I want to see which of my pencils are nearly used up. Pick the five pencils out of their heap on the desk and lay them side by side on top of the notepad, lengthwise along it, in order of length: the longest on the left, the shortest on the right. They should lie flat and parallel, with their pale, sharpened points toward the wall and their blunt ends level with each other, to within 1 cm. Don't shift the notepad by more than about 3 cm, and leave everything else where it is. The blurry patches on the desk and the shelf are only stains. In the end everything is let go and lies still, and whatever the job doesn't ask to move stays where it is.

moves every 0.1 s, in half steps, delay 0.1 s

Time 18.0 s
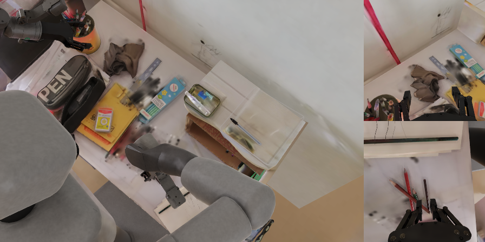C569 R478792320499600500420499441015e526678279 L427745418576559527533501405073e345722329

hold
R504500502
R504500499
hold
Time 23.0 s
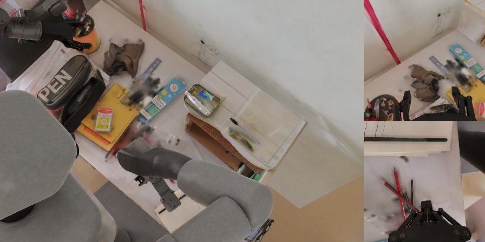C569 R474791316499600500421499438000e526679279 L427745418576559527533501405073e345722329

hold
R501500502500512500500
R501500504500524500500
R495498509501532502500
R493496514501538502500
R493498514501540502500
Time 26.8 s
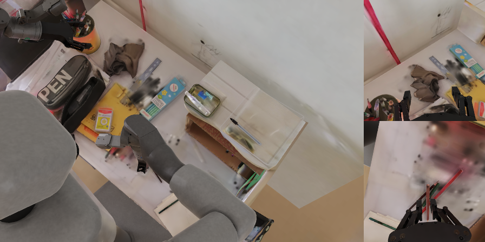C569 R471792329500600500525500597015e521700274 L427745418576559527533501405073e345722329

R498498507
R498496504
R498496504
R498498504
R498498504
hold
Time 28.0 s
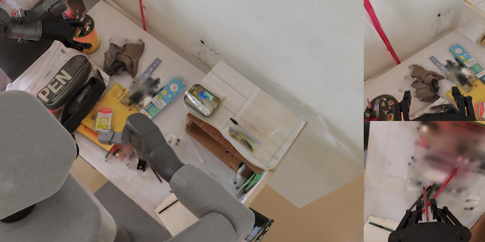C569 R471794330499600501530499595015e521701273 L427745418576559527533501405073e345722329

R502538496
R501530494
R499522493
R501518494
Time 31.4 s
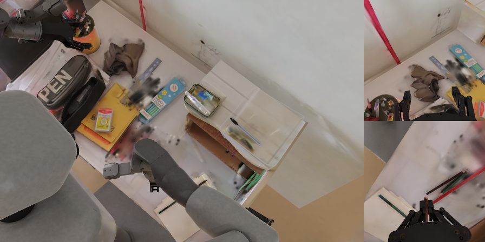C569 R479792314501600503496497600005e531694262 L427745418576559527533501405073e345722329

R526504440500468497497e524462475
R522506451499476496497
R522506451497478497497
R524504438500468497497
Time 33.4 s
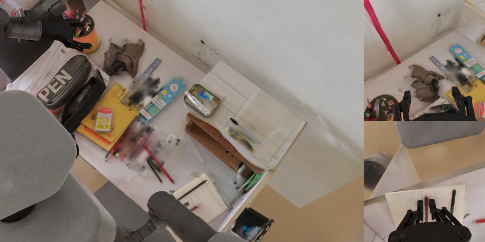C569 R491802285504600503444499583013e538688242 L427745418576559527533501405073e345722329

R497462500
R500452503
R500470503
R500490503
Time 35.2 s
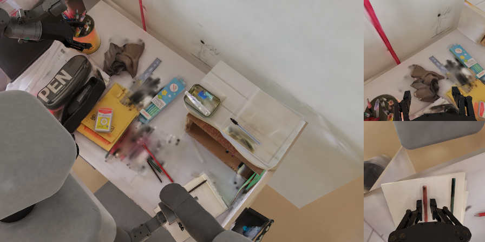C569 R495802288500600501447499585015e539688240 L427745418576559527533501405073e345722329

R497510497498498501485
R497508497500500500494
R496506495
R496500495
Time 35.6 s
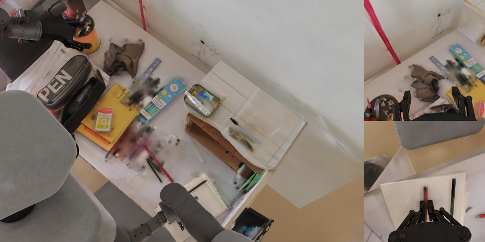C569 R495803288500600501447499585005e538688241 L427745418576559527533501405073e345722329

R496492495
R495488494498496501496
R495484494
R492494494500494500497
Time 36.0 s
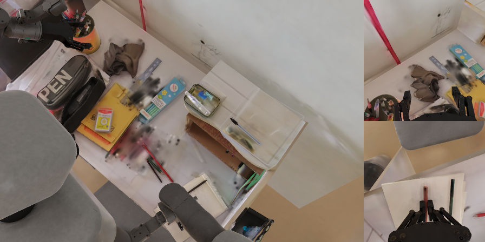C569 R494801288499600501446499584005e539687240 L427745418576559527533501405073e345722329

R491506492500494500496
R492514491
R494518492
R496514493
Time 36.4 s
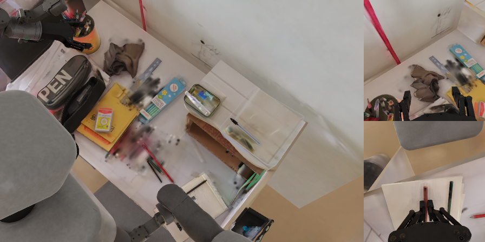C569 R493801288499600502444498583005e539687241 L427745418576559527533501405073e345722329

R498510491
R498508491497498500514
R499506493497498500512
R496490493497500500509
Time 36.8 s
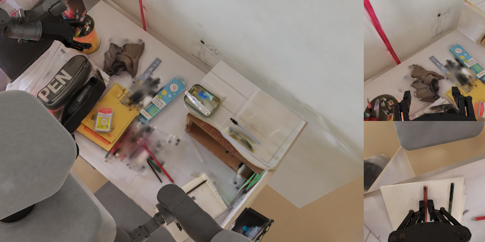C569 R493802288499600501443498582009e538688241 L427745418576559527533501405073e345722329

R500478490
R499464496e505486478
R500454500e507482476
R498470504
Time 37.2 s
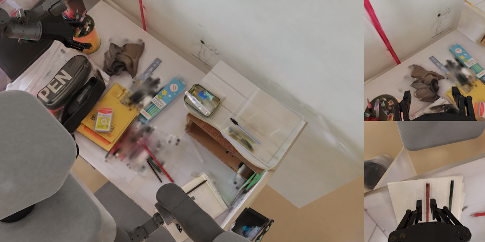C569 R493797286500600499444500583015e539686239 L427745418576559527533501405073e345722329

R501490504
hold
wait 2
R493498511507508505500
R489494522513516510500
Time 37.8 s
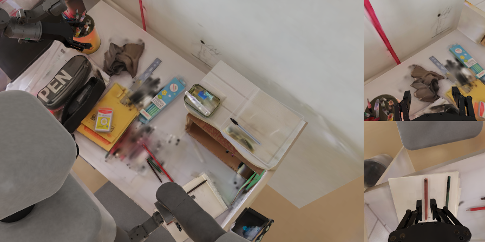C569 R493795287499600501444499583015e539685237 L427745418576559527533501405073e345722329

R486494530517524514500
R482494535518528519500
R481494537517530520500
R484494537515530521500
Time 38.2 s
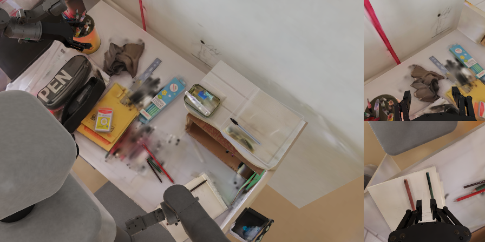C569 R490793294489598514461482590015e539686231 L427745418576559527533501405073e345722329

R485496538514530520500
R486498540511532520500
R482500544509532521500
R483500545507534521500
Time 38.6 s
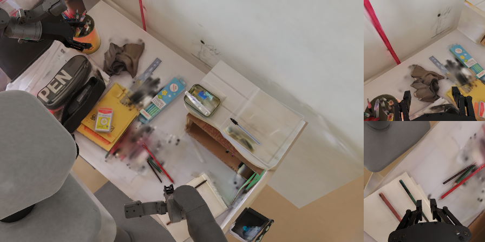C569 R486791303479594528486469594015e538689227 L427745418576559527533501405073e345722329

R480500545501534520500
R478500549500534518500e485540507
R478500552497534515500e483544517
R474502550491534515500
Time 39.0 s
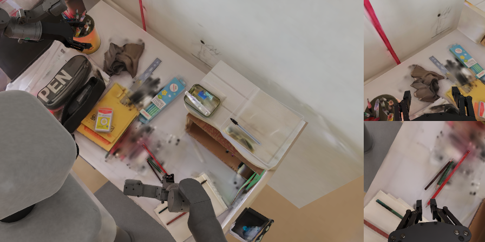C569 R483791313474590535514468594015e535695228 L427745418576559527533501405073e345722329

R475502552488534510500
R478502552484534508500
R475502549481532505500
R477502550480532501500
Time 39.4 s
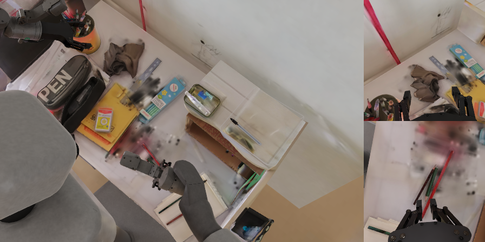C569 R479791323476592531540480589015e532703237 L427745418576559527533501405073e345722329

R476502546480530498500
R477502545478530495500
R478502542476530493500
R478500542481528492500
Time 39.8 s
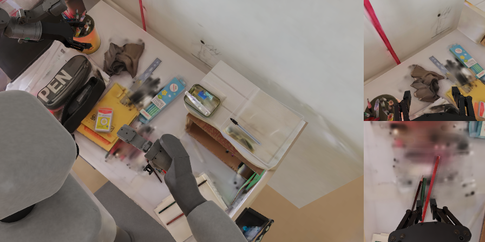C569 R475792332485597520560493580015e526708252 L427745418576559527533501405073e345722329

R485500526488516495500
R488502520489512496500
R497504521488516492500
R506504523486516486500e497408603
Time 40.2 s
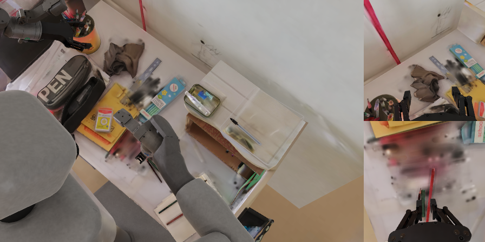C569 R470792337488598512570499571015e521707265 L427745418576559527533501405073e345722329

R511504520487514485500e486424590
R514502520490512485500e479444569
R511502517493508488500
R503506510492506491500
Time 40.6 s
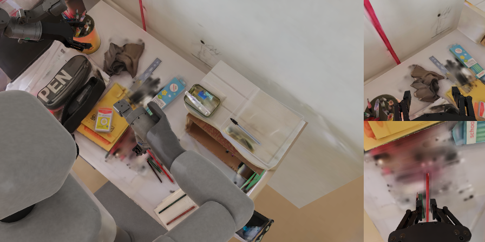C569 R470791341495600505577500564015e519695280 L427745418576559527533501405073e345722329

R499506508491506492500
R504504507494506492500
R508504504498502494500
R507506496
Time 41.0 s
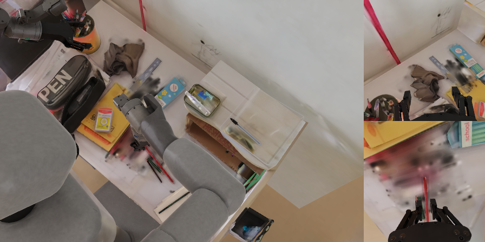C569 R470792343499600501580500560015e515692286 L427745418576559527533501405073e345722329

R505504496
R503504497
R502504496
R502504496
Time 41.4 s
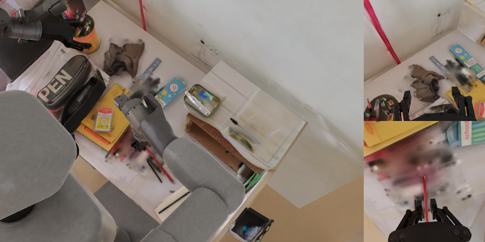C569 R470792343500600501580500560015e515691286 L427745418576559527533501405073e345722329

R500502497
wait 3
R499520498
R499538498500502500500
R500542497
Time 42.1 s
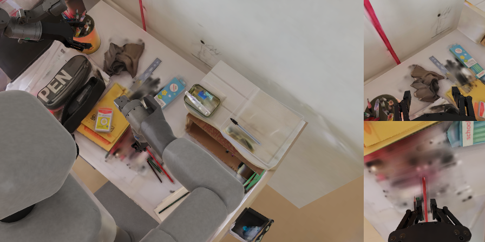C569 R470794343500600501580499560015e514692287 L427745418576559527533501405073e345722329

R499538498e485498513
R500526500e487490516
R507516502
R505512503
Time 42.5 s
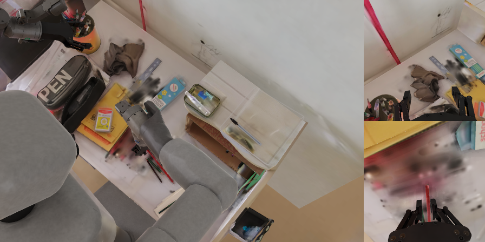C569 R470801342500600500580500560015e511693288 L427745418576559527533501405073e345722329

R501512502
R500510500
R500508500
R498508501500502500495
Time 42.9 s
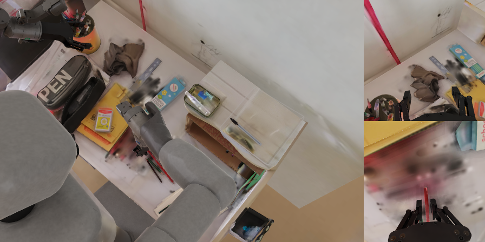C569 R470803342500600501580499560015e510693289 L427745418576559527533501405073e345722329

R500508500500502500495e494492508
R499506498500502500487e496490508
R500506497500500500490
R499504496
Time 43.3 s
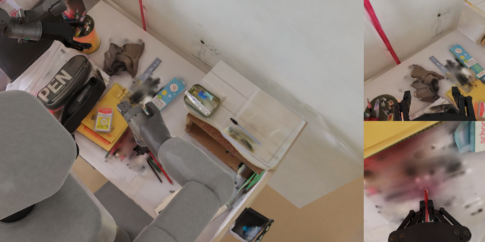C569 R470804343501600501581499559004e510692290 L427745418576559527533501405073e345722329

R499502496
R499502496
R499502496
R500502497
R500492497
R500482497
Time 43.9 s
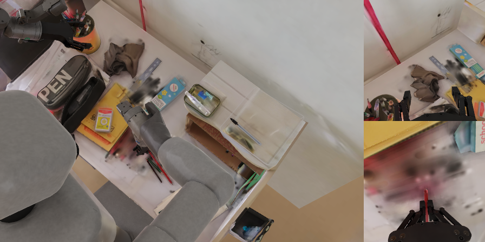C569 R470804343500600501581499559004e510692290 L427745418576559527533501405073e345722329

R501464502
R501446507
R500444510
R500448510
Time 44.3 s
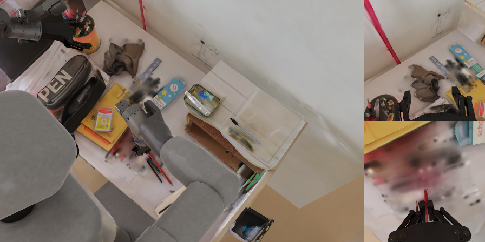C569 R470798341501600500581500559004e512689289 L427745418576559527533501405073e345722329

R499468508e505470506
R499484508e499478508
R506494508
R501498504
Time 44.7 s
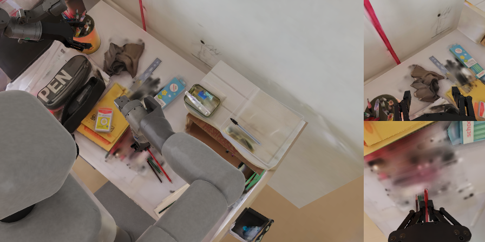C569 R470792342500600500581500559004e514685290 L427745418576559527533501405073e345722329

R501498504
R503498503
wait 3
R504500489500490500497
R509500477500480500497
R518500462500470500497
R520500455499464498497
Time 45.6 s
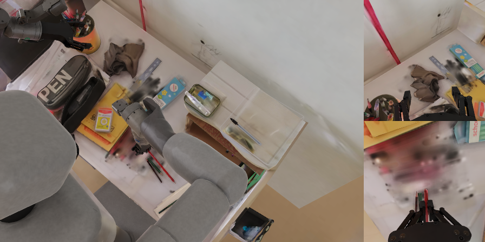C569 R471792339500600501574500567004e515682290 L427745418576559527533501405073e345722329

R523500450499462498497
R522500451499462498497
R525502448499462498497
R522502448499460498497e525484477
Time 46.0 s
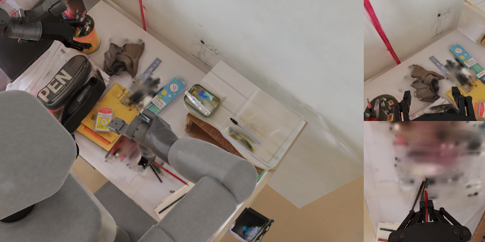C569 R474793330499600501553499585004e518673288 L427745418576559527533501405073e345722329

R524500447499462498497e528494471
R514502447498464501497
R516502448498462501497
R522500448499462498497e522490474
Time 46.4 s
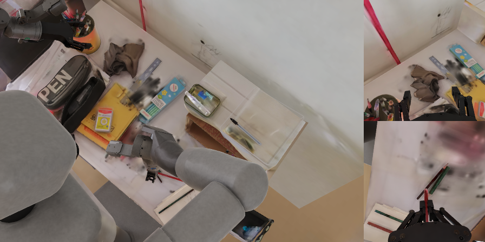C569 R478793320499600501525499597004e523669285 L427745418576559527533501405073e345722329

R522500448499462498497e527498467
R512502446497464503497
R515502446497462500497
R523500450499462498497e521492472
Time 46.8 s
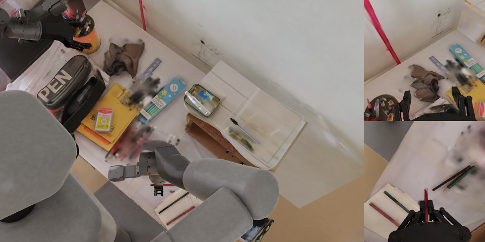C569 R482793310499600501497499600004e526666280 L427745418576559527533501405073e345722329

R520502449499462498497e526502463
R515504446498466501497
R511508444498462501497
R520508449499462498497e517498473
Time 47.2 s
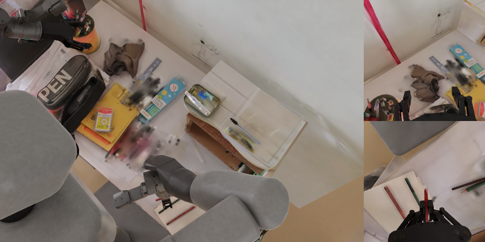C569 R486794301500600501468499595004e530665276 L427745418576559527533501405073e345722329

R519514453497466500497e520514468
R510520455497470503497
R506530469498480501497
R502538480498492501497e512546477
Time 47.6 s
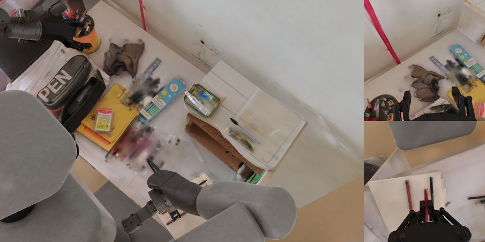C569 R489797293500600501445499584004e532666272 L427745418576559527533501405073e345722329

R500534487e513550471
R493524498
R494512505
R494504505e511526473
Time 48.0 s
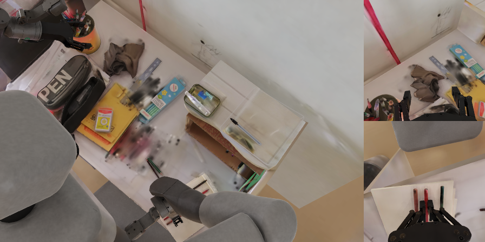C569 R490803290500600500444500583004e534673268 L427745418576559527533501405073e345722329

R494500505502500499514e513530463
R493500504501504502512
R493486504501502502509
R492474506503500503505
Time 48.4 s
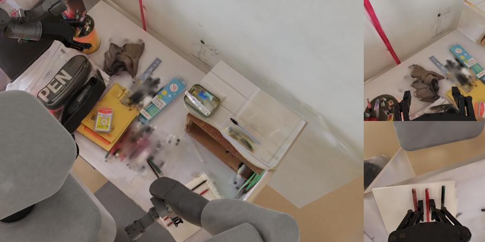C569 R490803290500600499444501583012e536676263 L427745418576559527533501405073e345722329

R496458508e517502452
R499450508e521504441
R492470506
R492490506
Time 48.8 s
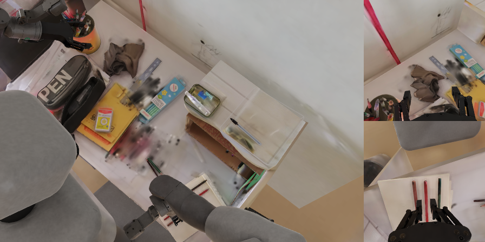C569 R490795290500600500444500583015e538675256 L427745418576559527533501405073e345722329

R498496507
R499496506
R499498506
R499498506
R498498504
hold
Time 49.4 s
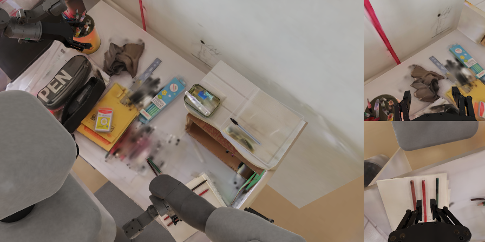C569 R490795291499600500444499583015e538675256 L427745418576559527533501405073e345722329

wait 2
R498498507500488500500
R496494514500476500500
R497492521500468497500e496506508
R497494521500462497500e497512505
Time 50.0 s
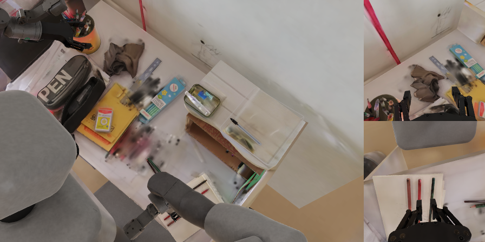C569 R489794293500600501434499575015e538674258 L427745418576559527533501405073e345722329

R488496523500462503500
R492496525498462501500
R496496529502462499500e492506519
R495496528502460499500e495512512
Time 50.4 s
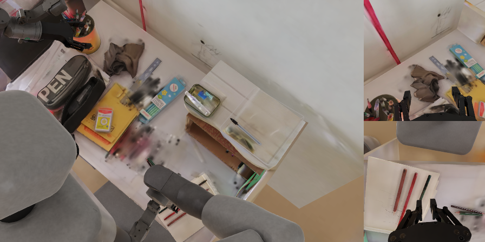C569 R487792298499600500415499553015e537674261 L427745418576559527533501405073e345722329

R489498525500462500500
R490500526500462500500
R492498528500460500500
R496500527499460498500e491508518
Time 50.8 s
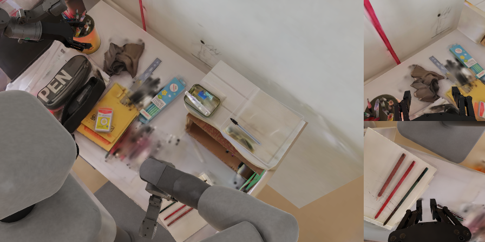C569 R485792303499600500403499526015e535675266 L427745418576559527533501405073e345722329

R498502523499460498500e492512512
R489502525501462502500
R489500525500462500500
R493500526499462498500
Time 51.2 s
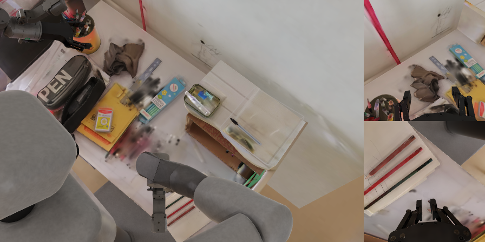C569 R484792308499600500400499496015e533676270 L427745418576559527533501405073e345722329

R495500525500462500500e490504519
R497502521500462500500e492508512
R493502514500478500500
R493500511500484500500
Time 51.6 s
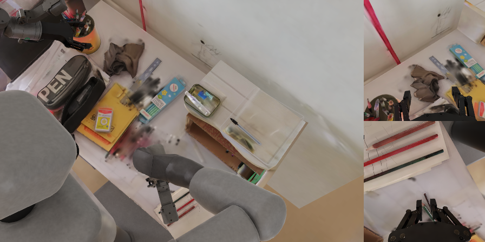C569 R483792313500600500405500470015e530675274 L427745418576559527533501405073e345722329

R495500512500478500500
R496500514499478498500
R499502508499484498500e495510504
R499504508499484498500e498510501
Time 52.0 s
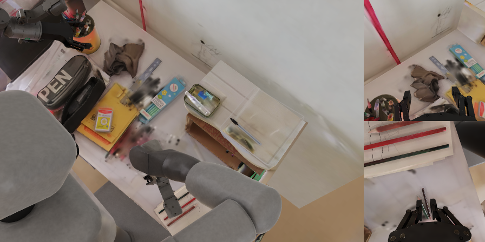C569 R482792316500600500410500456015e528675277 L427745418576559527533501405073e345722329

R493502511498484501500
R493500511498482501500
R499500506500490500500
hold
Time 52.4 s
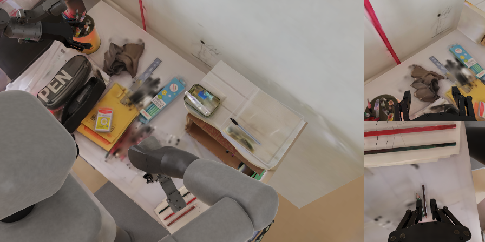C569 R480792318499600500416499446015e527676278 L427745418576559527533501405073e345722329

R503502497
R503502497
R503502497
R503502497
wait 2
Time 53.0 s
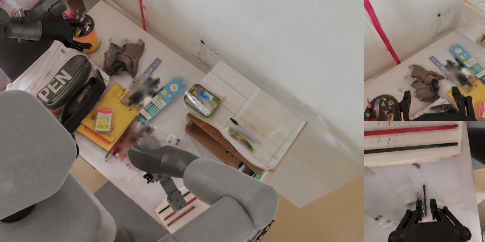C569 R481792318500600500416500446015e527676278 L427745418576559527533501405073e345722329

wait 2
R500520497500502500500
R502538493500504500500
R500542490
R498538494
R497530497e498536491
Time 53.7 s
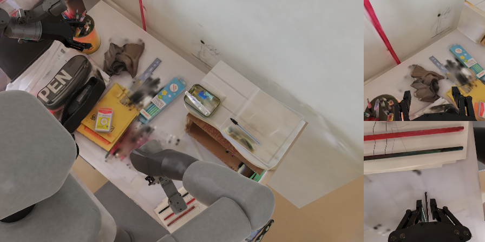C569 R482798318500600500415500447015e526680278 L427745418576559527533501405073e345722329

R497522497e500532487
R492514499
R494510502
R495508504
